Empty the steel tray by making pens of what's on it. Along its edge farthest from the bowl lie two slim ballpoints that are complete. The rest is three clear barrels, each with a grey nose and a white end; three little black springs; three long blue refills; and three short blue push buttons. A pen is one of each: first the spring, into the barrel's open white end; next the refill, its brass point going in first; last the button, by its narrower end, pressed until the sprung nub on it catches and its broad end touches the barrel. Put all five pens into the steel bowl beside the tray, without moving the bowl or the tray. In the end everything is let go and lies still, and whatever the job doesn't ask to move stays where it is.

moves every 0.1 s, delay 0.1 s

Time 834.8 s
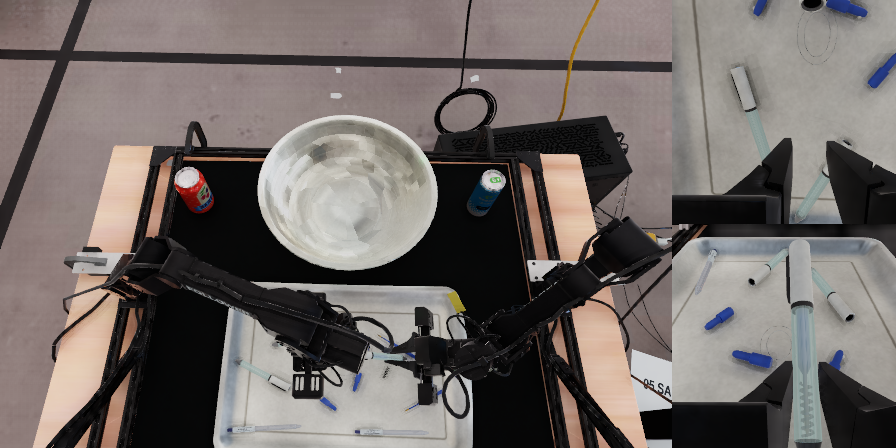C564 R525739292409541503502497600013 L490725292506600501498502400017

hold
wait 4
L500501499
L502505497500502499500
L505509493498504497500
L508513490497507495500
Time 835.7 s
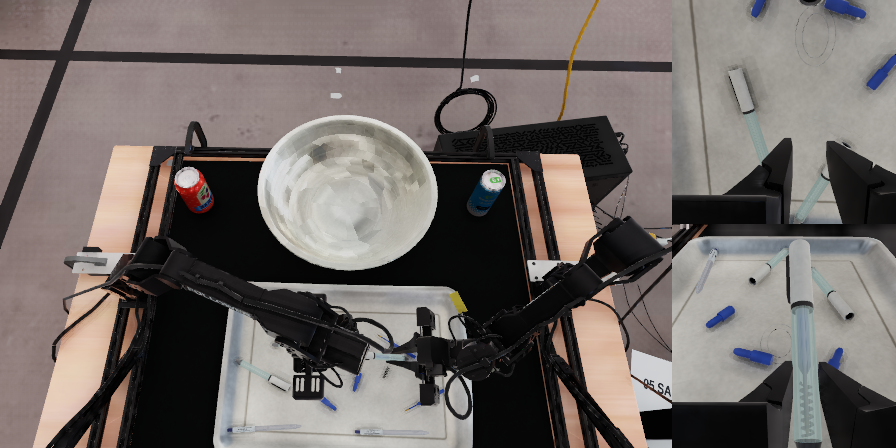C564 R525739292409541503502497600013 L491727291507600501497501400017

L509516488496509493500
L509518486496511491500
L508520485496513490500
L507521484495514489500
L505520484495514489500
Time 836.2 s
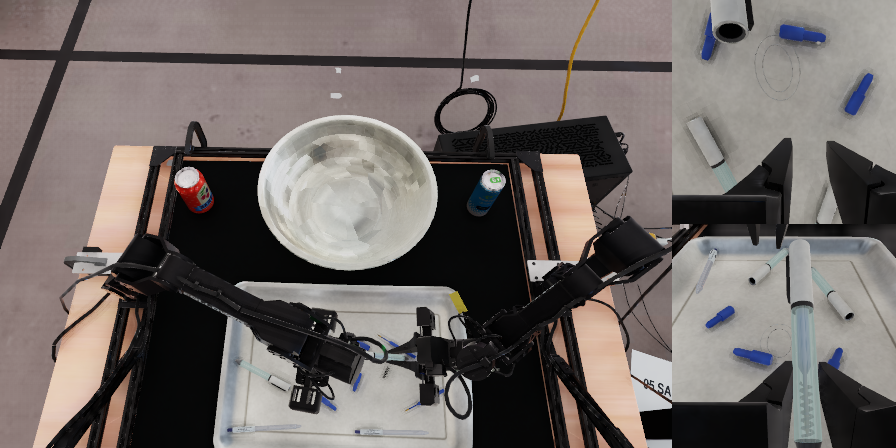C564 R525739292409541503502497600013 L494736285520598491478496402017

L503520484496514488500
L502518485496514487500
L498517486496513488500
L497514489497512488500
L495512490498512489500
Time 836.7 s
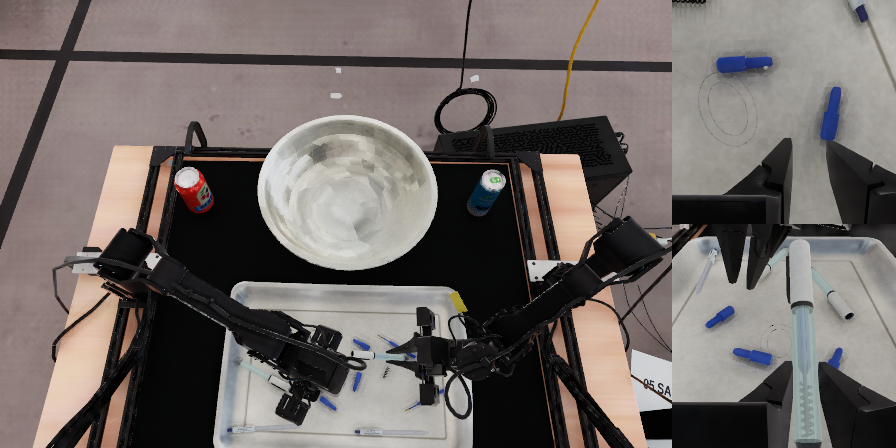C564 R525739292409541503502497600013 L495745277536591477455495411017

L495510492498510490500
L495507494498508492500
L496504496499506494500
L497502498500504496500
L498501499
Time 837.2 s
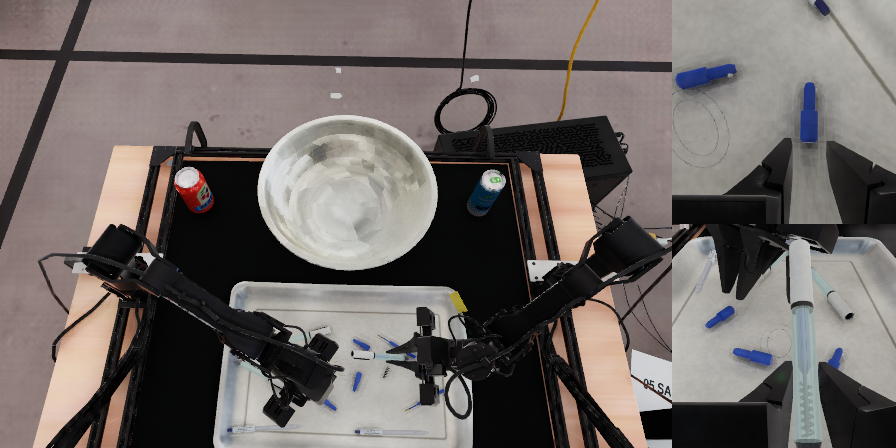C564 R525739292409541503502497600013 L492749274544584469442500418017

hold
hold
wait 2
L505505497500499501505
L510510493500499501505
L509511494
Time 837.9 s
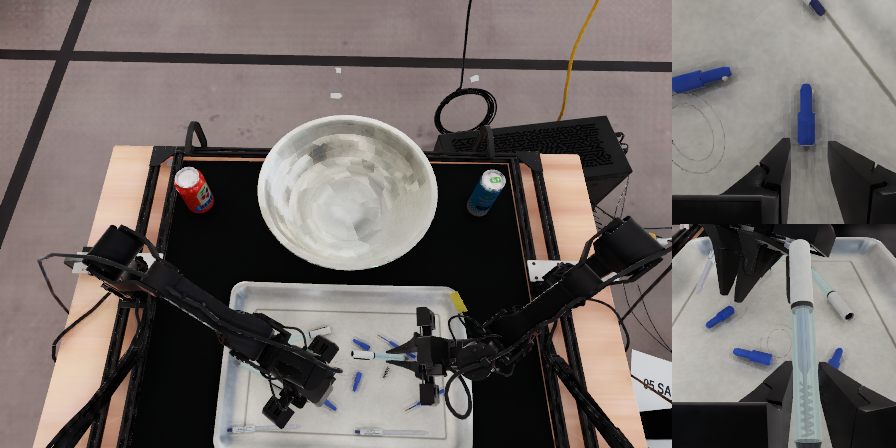C564 R525739292409541503502497600013 L493750273544584468442500419020

L503511498
L501510500
L500510501
L500506501
hold
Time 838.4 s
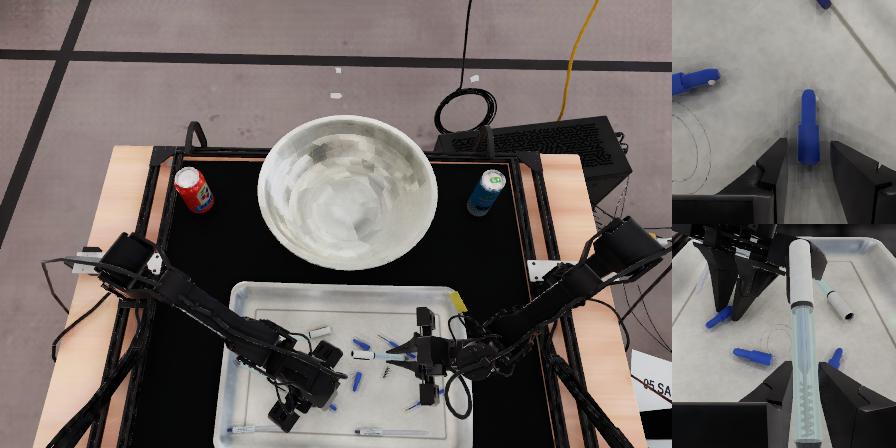C564 R525739292409541503502497600013 L495754272544584468442500419021

L499502500500500500478
L499502500500500500478
L499502501500500500488
L499502500500500501490
L499502500500500501490
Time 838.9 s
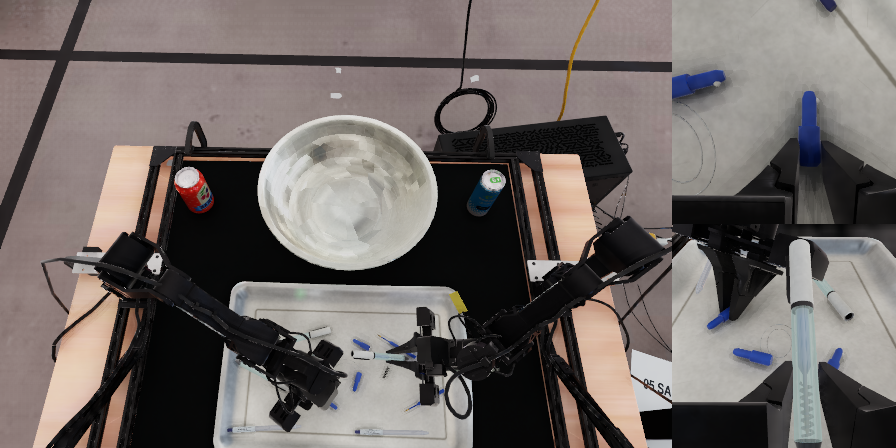C564 R525739292409541503502497600013 L495754272546583468442501418010

L500501500500500500490
L499496499
L499490500
L500486500
L502483500
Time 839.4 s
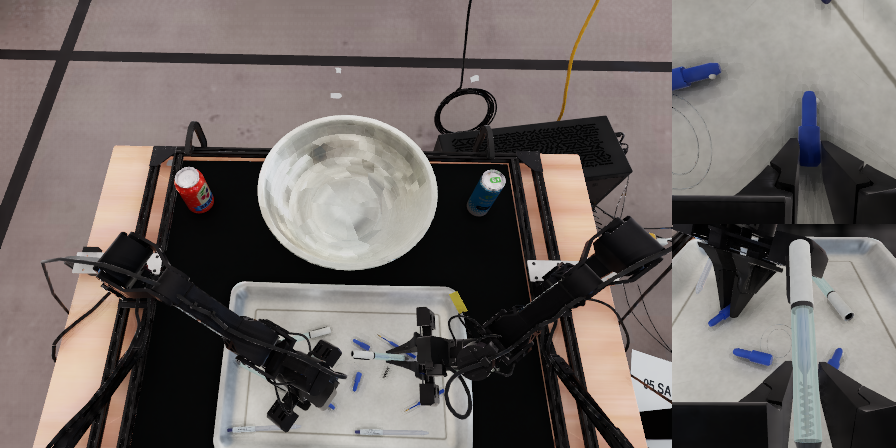C564 R525739292409541503502497600013 L494754273543585469442500419010

L503487499
L502493499
L502496499
L502497499
L502497500
L502496500
L502497499
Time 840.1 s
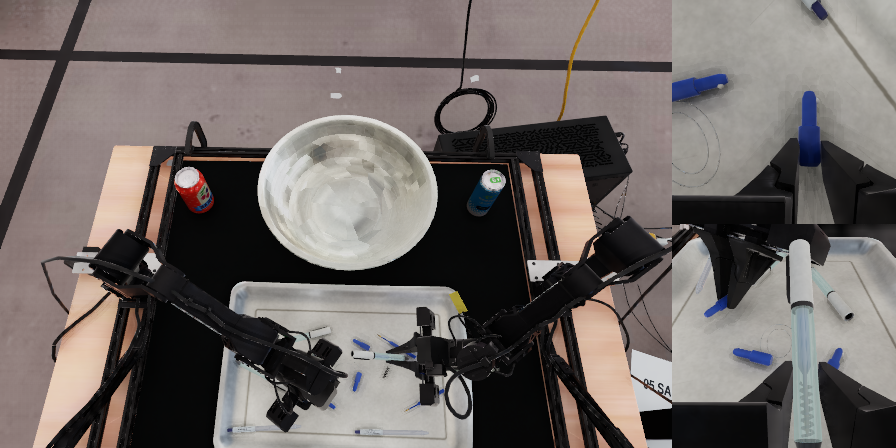C564 R525739292409541503502497600013 L494751272544584469442500419010

L501498500
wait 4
L501499501
L502498502500498502490
L503496503501495505490
L503493505501493507490
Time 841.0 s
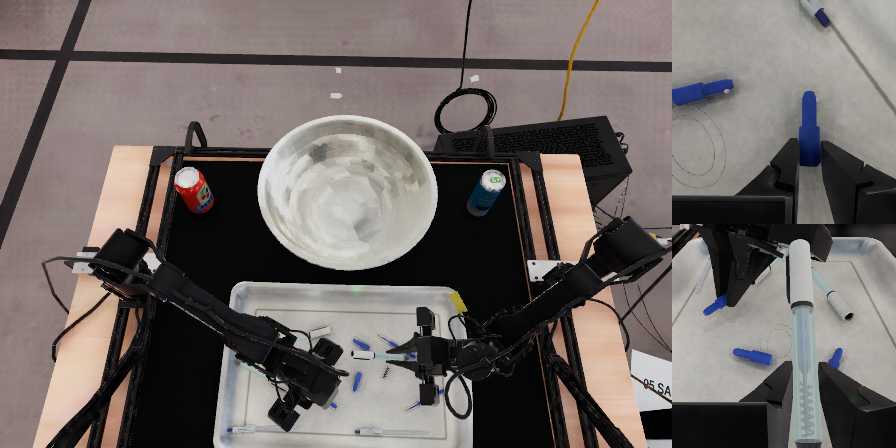C564 R525739292409541503502497600013 L495749273543585469444499417010

L503491508502491509490
L503489511502490510490
L502487512503488511490
L500484514503487512490
L498482516504486512490
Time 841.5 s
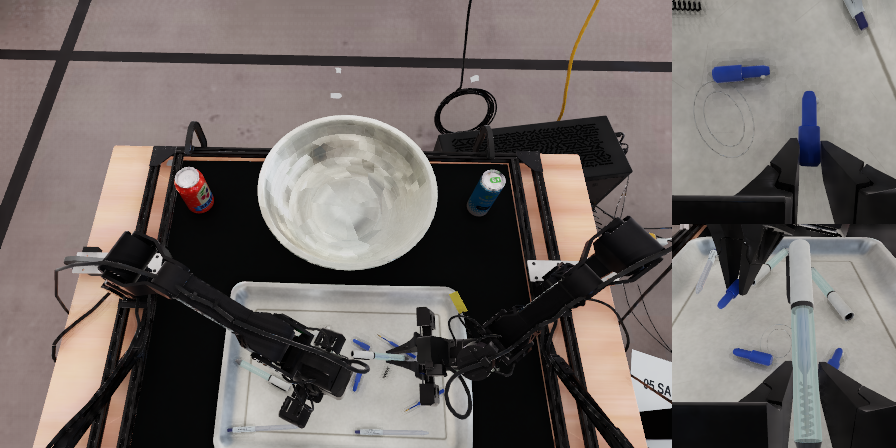C564 R525739292409541503502497600013 L496744277533592480459495409010

L495480517504486512490
L494479517504486512490
L492479517504487511490
L490479517505488510490
L489480516505489509490
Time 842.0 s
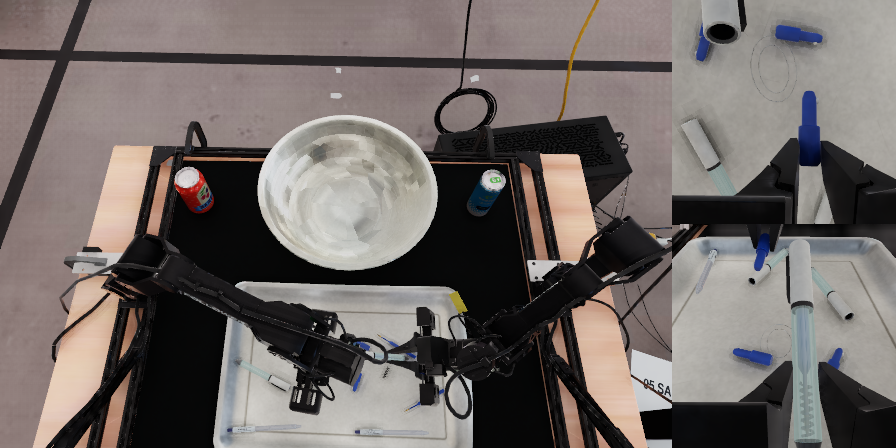C564 R525739292409541503502497600013 L494734286517598493483496402010

L489482514504490508490
L491485512503491506490
L493489509502494505490
L496493505502496503490
L498497502
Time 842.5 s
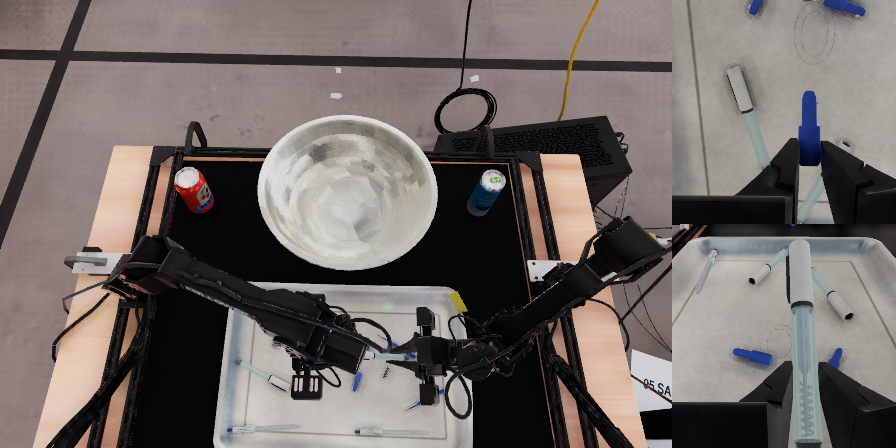C564 R525739292409541503502497600013 L490726292506600501498501400010

hold
hold
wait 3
R488500499500500502490
R466501499500500505490
R460502501500500507490
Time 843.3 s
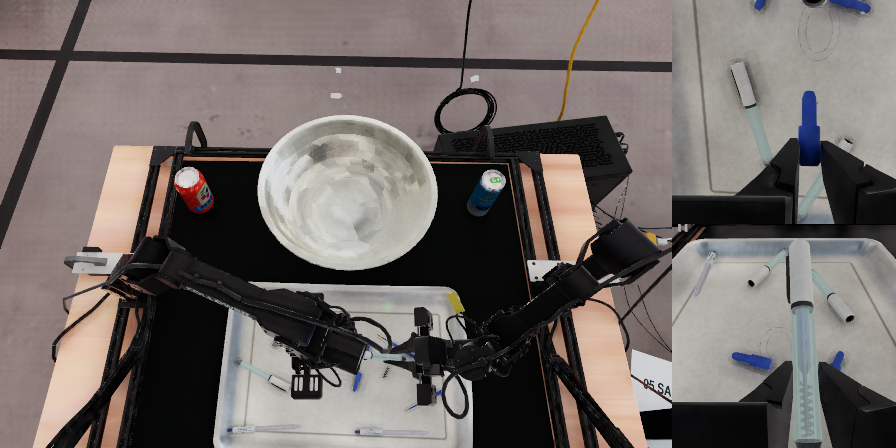C564 R522739292408539504503497600013 L489726292505600502499502400010

R477501502500499504490
R495502500
hold
hold
hold
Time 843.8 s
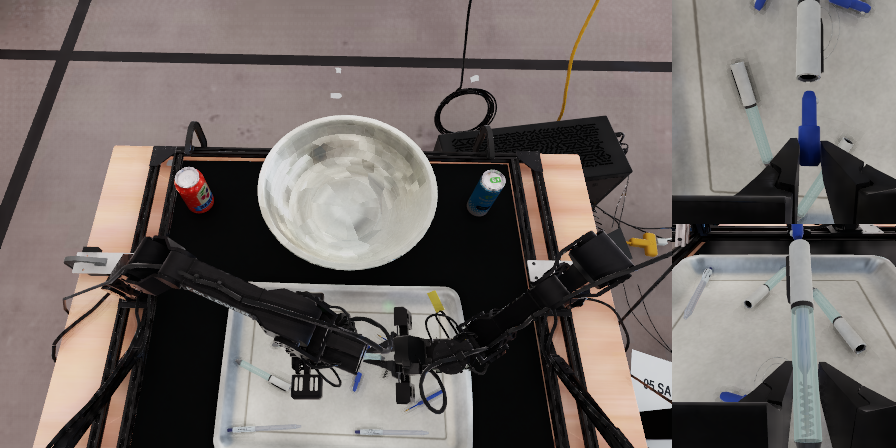C564 R514740293407535503502497600013 L489726292505600502499502400010

L501501500499501499490
L503502501
L505503500
L508503499
L509505499
L509505500
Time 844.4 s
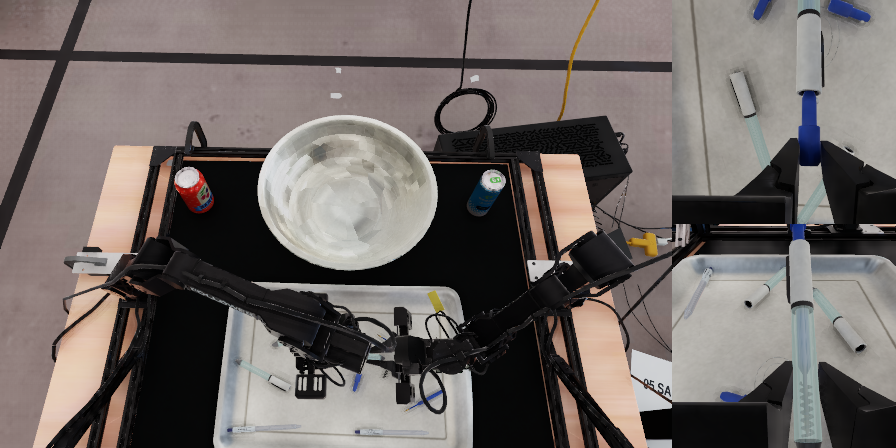C564 R514740293407535503502497600013 L492727292506600501498502400010

L509505500
L509505500
L506504500
L505503500
L505503500
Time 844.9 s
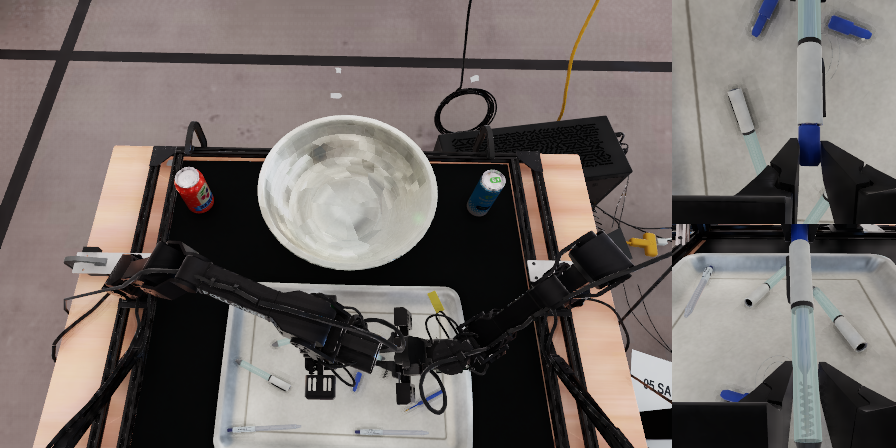C564 R514740292407536503502497600013 L495730292506600501498501400010

L506503500
L505503500
L504501500
R498498500 L503501501
R498498500 L503500501
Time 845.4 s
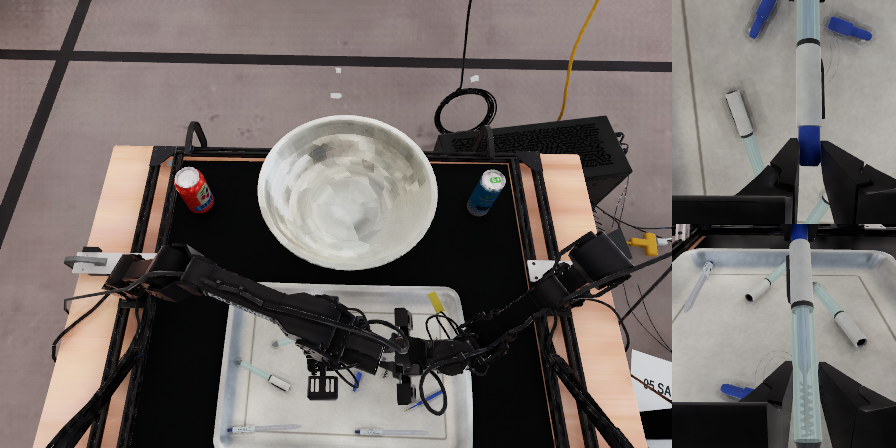C564 R514741292407537503501496600013 L496730292505600501498501400010

R498497500 L502501501
R499498500 L500499500
R499498500 L499498500
R499498500 L498498500
L498499500
hold
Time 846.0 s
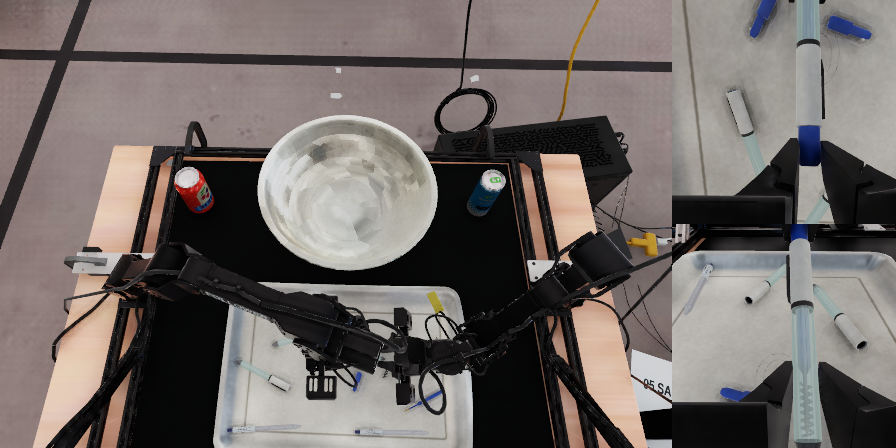C564 R514741292407536503502496600013 L495730292506600501498501400010

hold
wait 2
L500500500500500499514
L500500501500500499512
L500500500500500499510
hold
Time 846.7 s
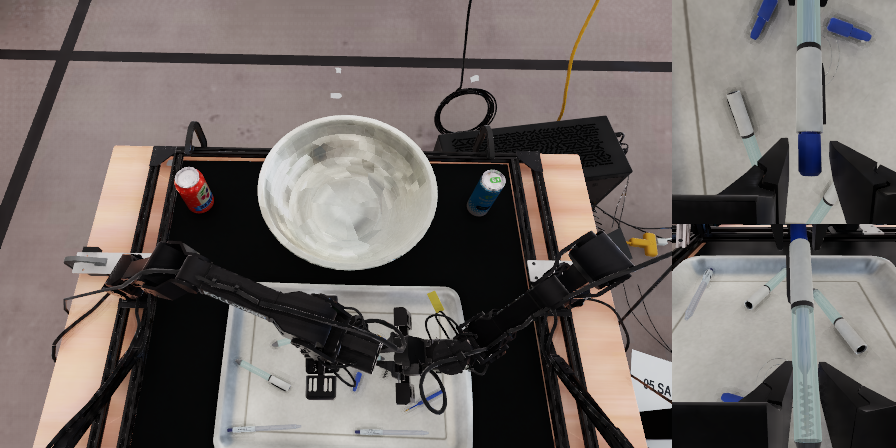C564 R514740292406535503502497600013 L495730292507600501498501400020

R501502500
hold
L495495501
L490489501
L487487500
L486487500
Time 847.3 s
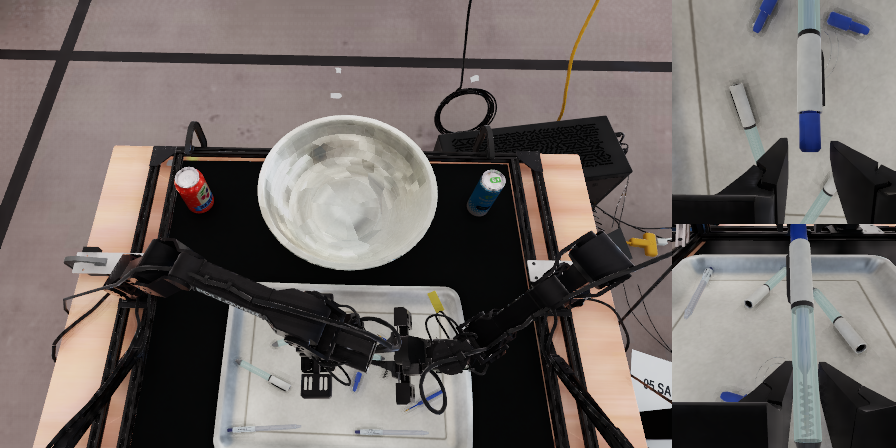C564 R514740292407535503502497600013 L493727292507600501498501400021

L492493500
L497498499
hold
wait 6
L500501499500501499500
L499503497500502498500
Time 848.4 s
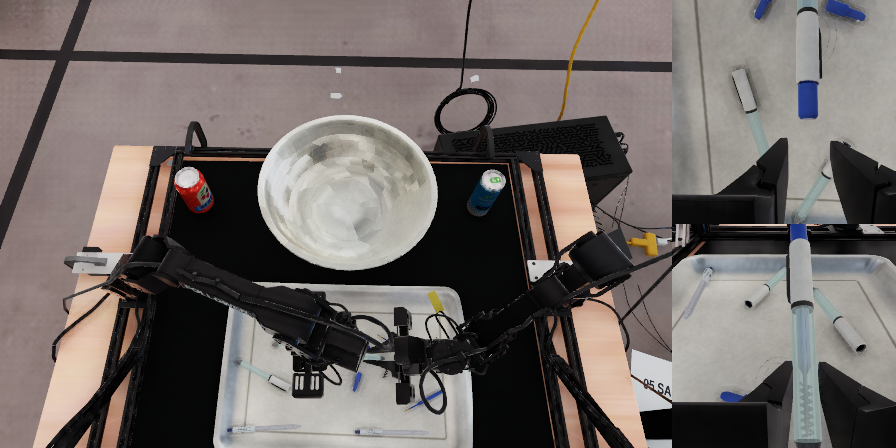C564 R514740292407535503502497600013 L490725292508600501498501400021

L498504494499503496500
L496505493499504494500
L495507492499505493500
L493508491499506492500
L491510491498506492500
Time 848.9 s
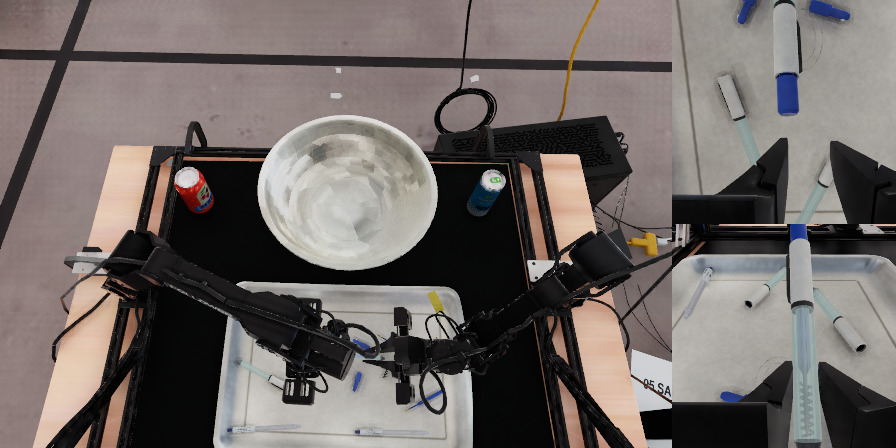C564 R514740292407535503502497600013 L488728289516599499492500400021

L489510492498506491500
L487511492498507490500
L485513493498507490500
L483513494498508490500
L480514495498508489500
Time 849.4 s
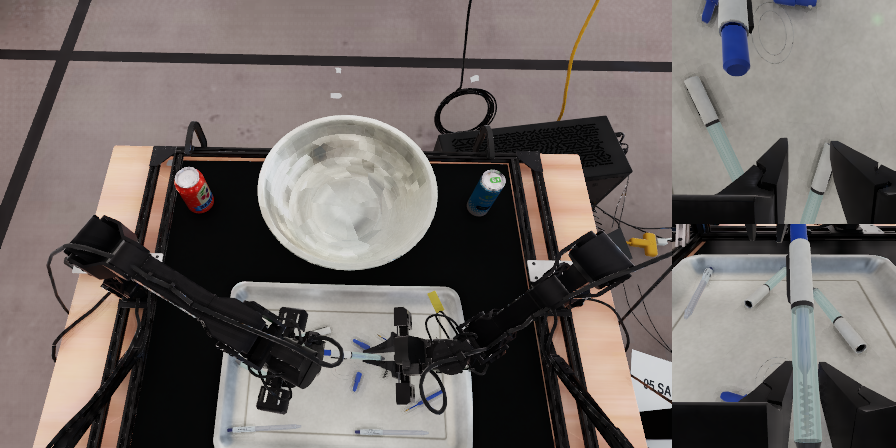C564 R514740292407535503502497600013 L482733285531595493480499402021

L478514497497507489500
L477515498497507489500
L477515500497507490500
L477515501497507490500
L477513502497506491500
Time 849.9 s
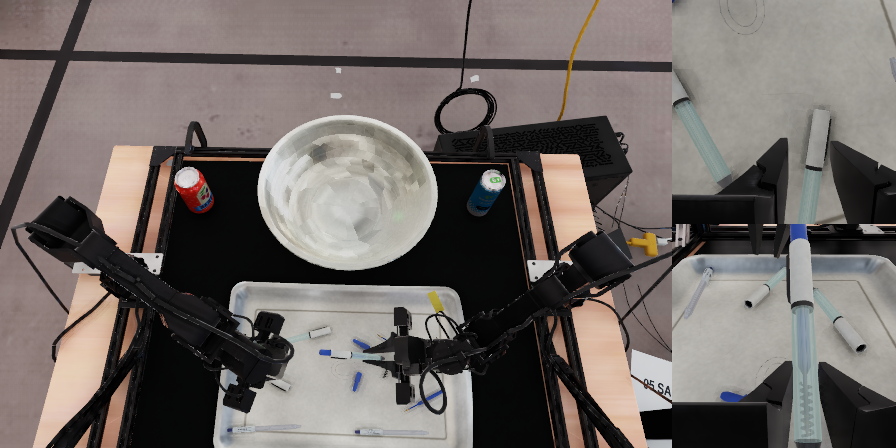C564 R514740292407535503502497600013 L471740284546587483468499405021

L477513503498505491500
L478512504498505492500
L481511505498504493500
L484508505498503494500
L486507504498503495500
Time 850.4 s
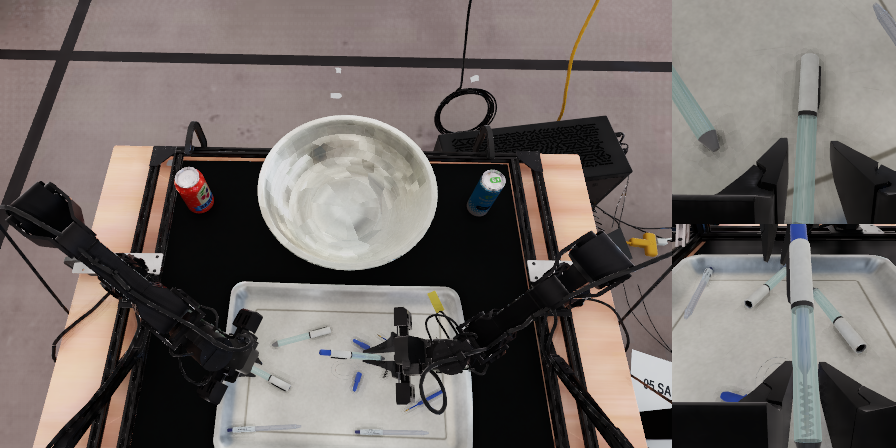C564 R514740292407535503502497600013 L460746287556579476460500408021

L490505503499503496500
L494503502
L498501501
hold
hold
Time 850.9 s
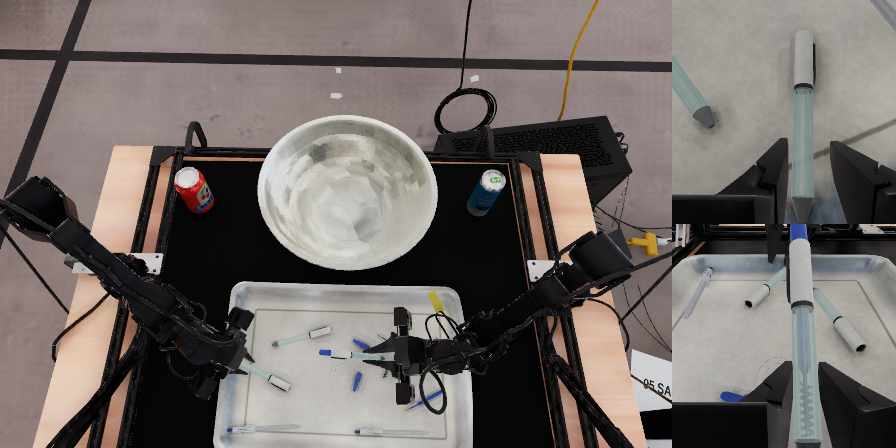C564 R514740292407535503502497600013 L457748288559576473457501410021

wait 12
R497498502
R489490507
R480481517
R473469527500501499490
R471459536
R473451544499500499490
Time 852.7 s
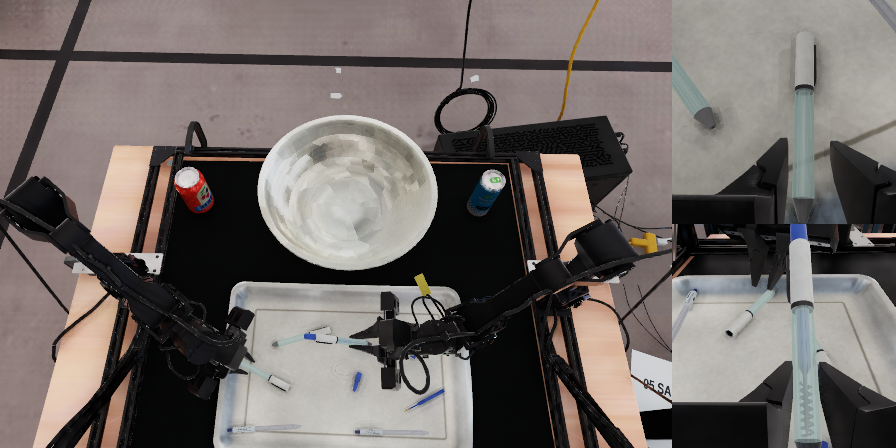C564 R505731300407536503503498600013 L457748288559576473457501410021

R479446550
R486442554
R495441553
R504445550
R510453542501500501490
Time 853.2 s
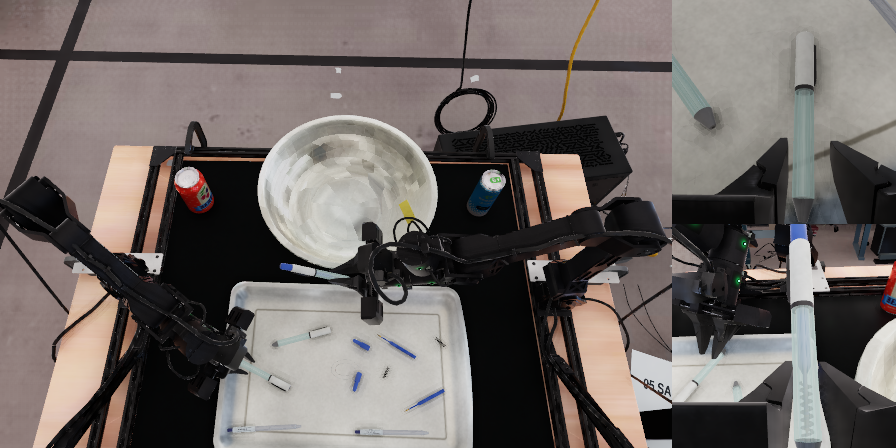C564 R498704326407537503503500600013 L457748288559576473457501410021

R511464530
R507478518
R503491507
hold
hold
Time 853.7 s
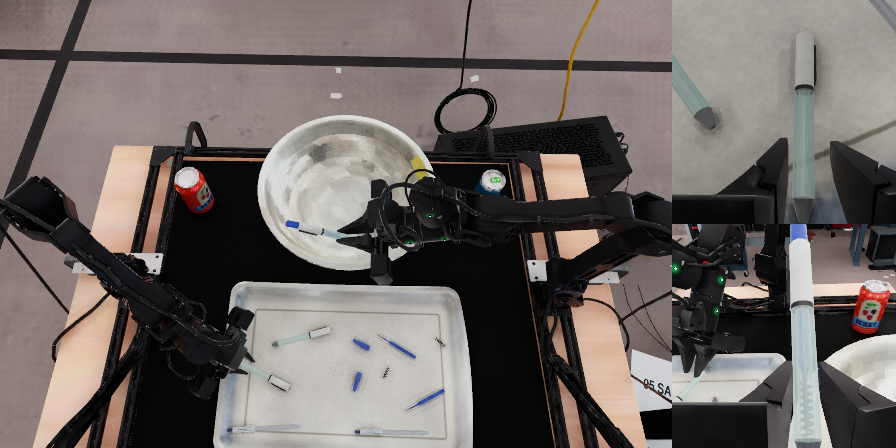C564 R501691337407537503503500600013 L457748288559576473457501410021

hold
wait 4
R498506506501500499490
R492524523503501493490
R488548546505502486490
R490569565505502480490
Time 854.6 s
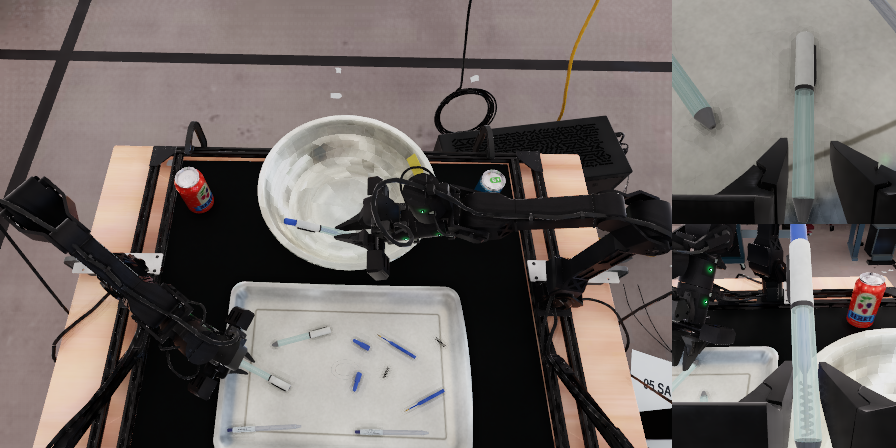C564 R499697342409542505504497600013 L457748288559576473457501410021

R498583578503501477490
R509588581500500477490
R520586579497500480490
R527577566494500483490
R527560550494500488490
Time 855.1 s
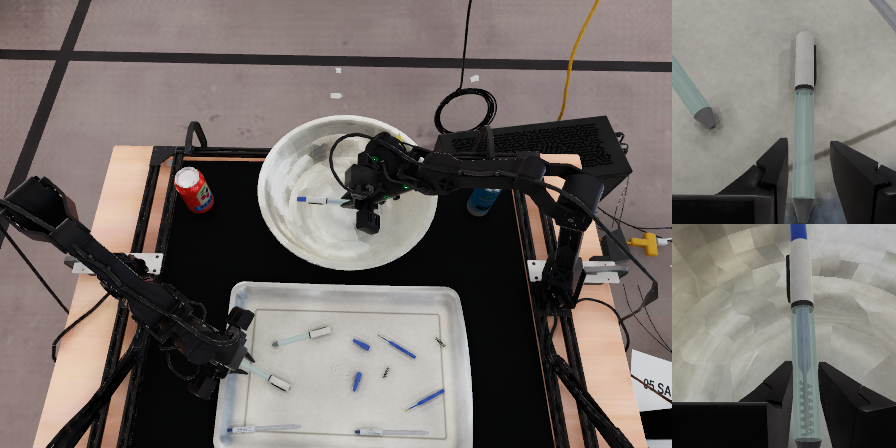C564 R505738379430572505503497600013 L457748288559576473457501410021

R519536529496500493490
R508515511498499498490
R501502502
hold
hold
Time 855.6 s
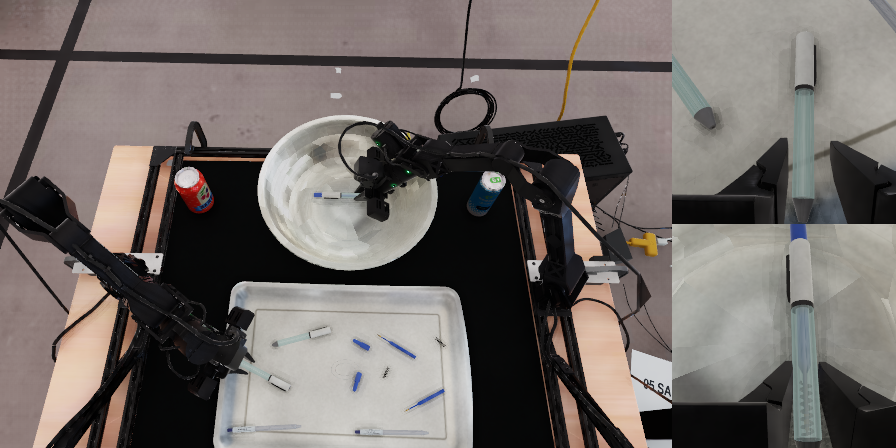C564 R511751389436577500503503600013 L457748288559576473457501410021

hold
R500504501
R500507501
R500508500
R500507499
R500506499
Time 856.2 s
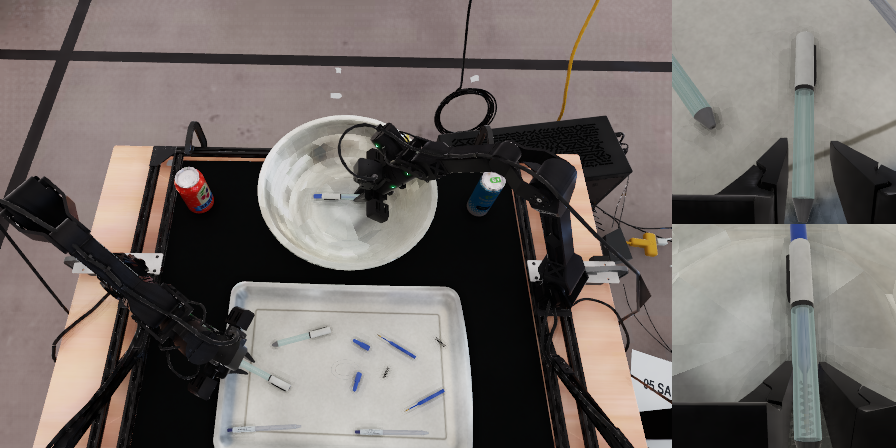C564 R511753389436577500503502600013 L457748288559576473457501410021

R500503500
R501502500
R501501500500500499514
R500501500500501499508
R500500500500501500506
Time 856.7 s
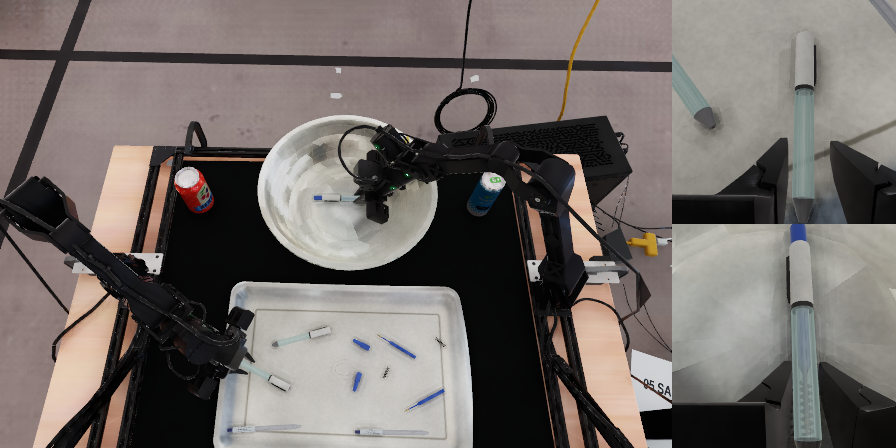C564 R511754389437577500503502600018 L457748288559576473457501410021

hold
hold
hold
R500494500
R500488500
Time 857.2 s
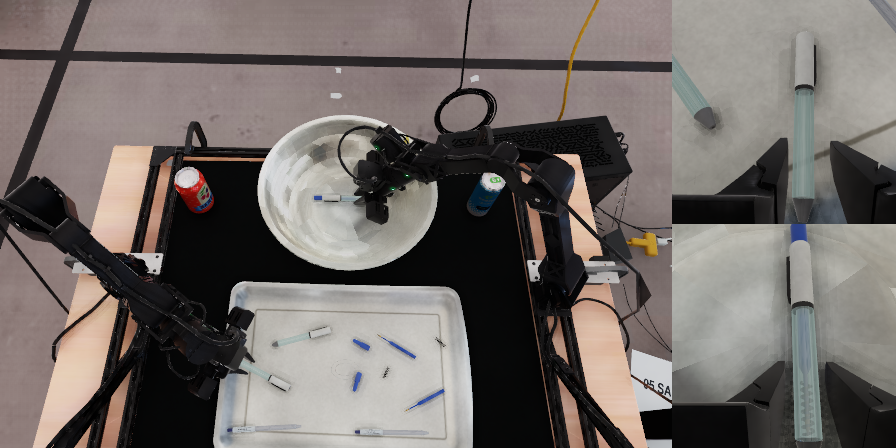C564 R511754389437577500503502600021 L457748288559576473457501410021

R500485500
R500489500
R500494500
hold
hold
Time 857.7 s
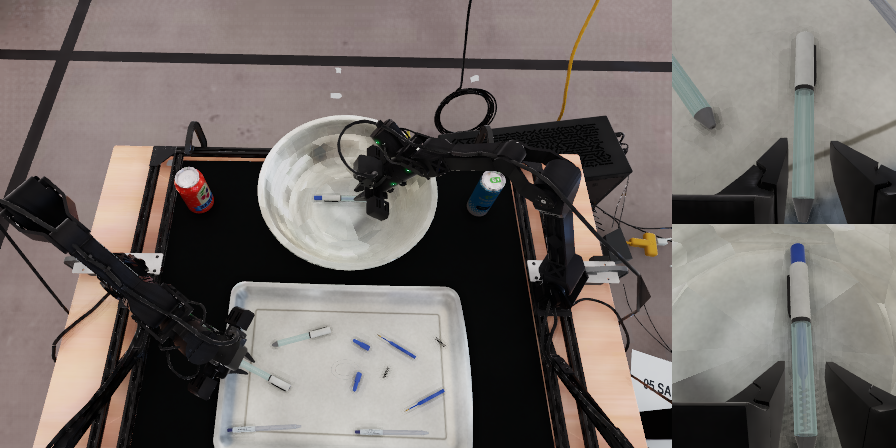C564 R511749389437577500503502600021 L457748288559576473457501410021

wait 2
R498497496500498500500
R493491485500496498500
R487483470501492496500
R483475455502488495500
R484467443503485494500
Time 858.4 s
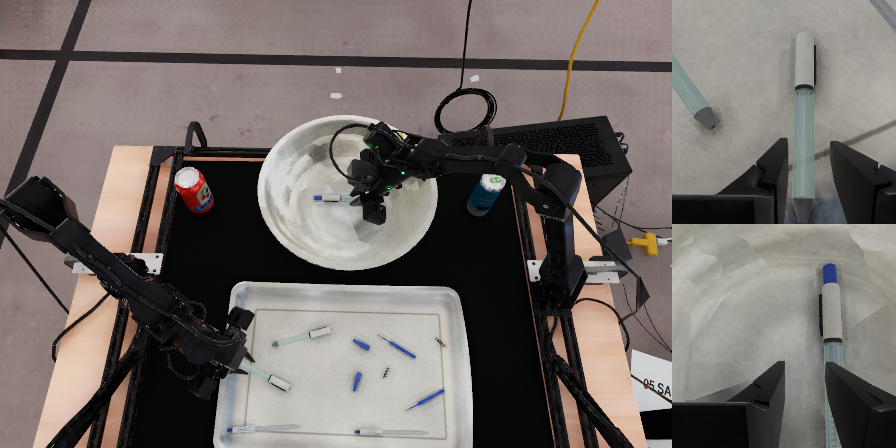C564 R507744382439579496496502600021 L457748288559576473457501410021

R489462434504483493500
R496459428504482493500
R503459427505482493500
R510459430505483493500
R516463437505484494500
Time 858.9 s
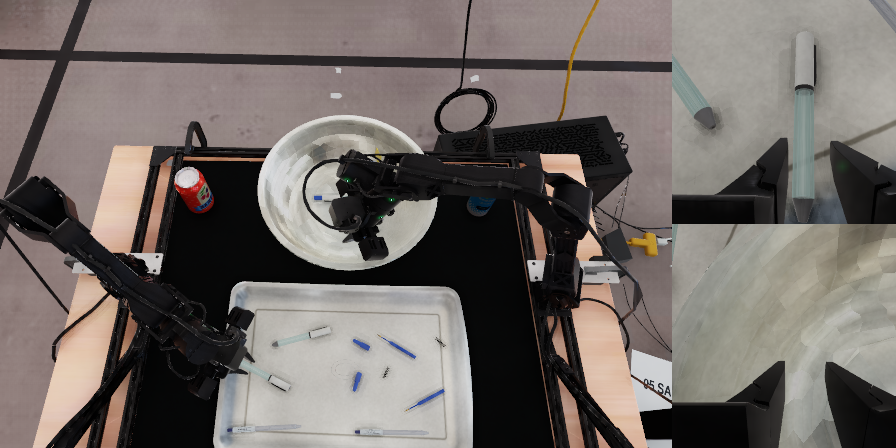C564 R503725348452586485466498594021 L457748288559576473457501410021

R519468448505486495500
R517476462504489496500
R511485478503493498500
R505495492
hold
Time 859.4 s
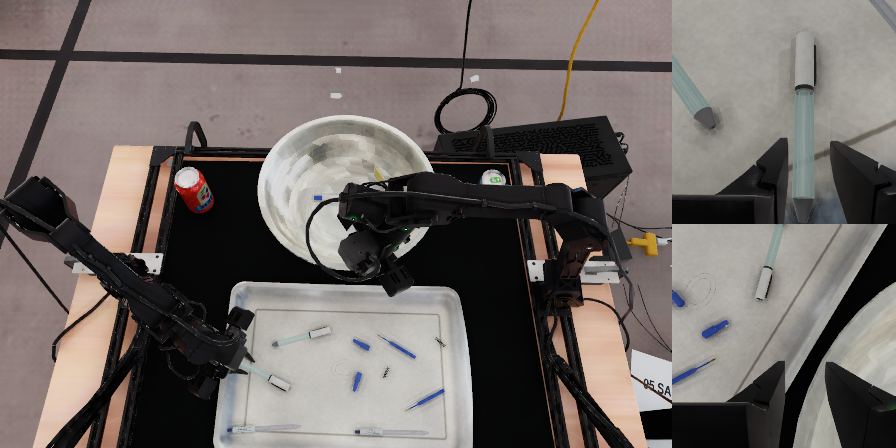C564 R510712328461590482448495585021 L457748288559576473457501410021

hold
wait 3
R501509491500497498500
R504531467502488494500
R513557439505477490500
R526575423508469487500
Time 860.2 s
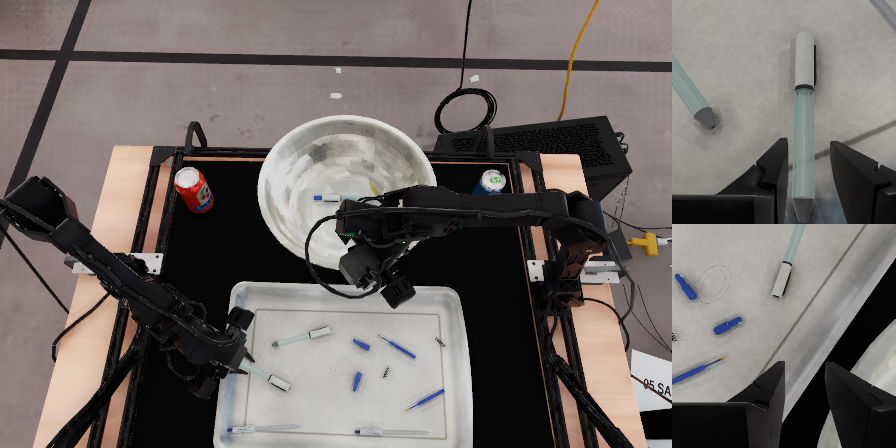C564 R511719320468592480439496579021 L457748288559576473457501410021

R538577424509468487500
R543565438508471488500
R532542462505481492500
R514517486502492497500
R503504498
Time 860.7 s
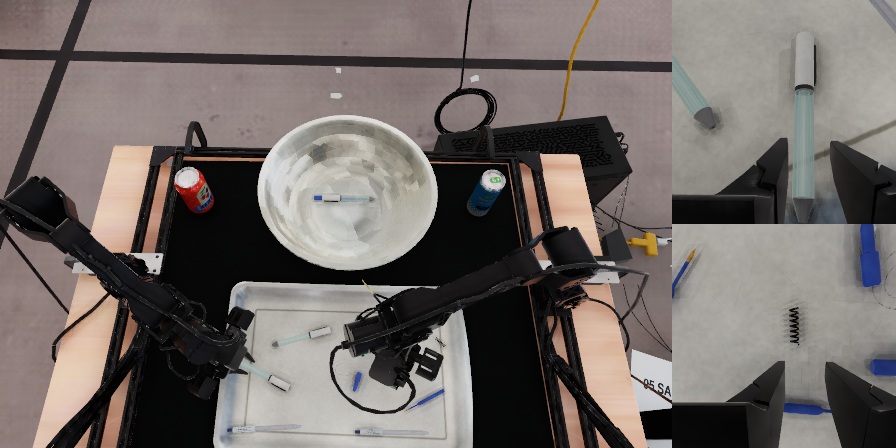C564 R527748291495598481410503544021 L457748288559576473457501410021

hold
hold
hold
R499505498 L502504499
R499510495 L505507498
R499512495 L505509498500501500500
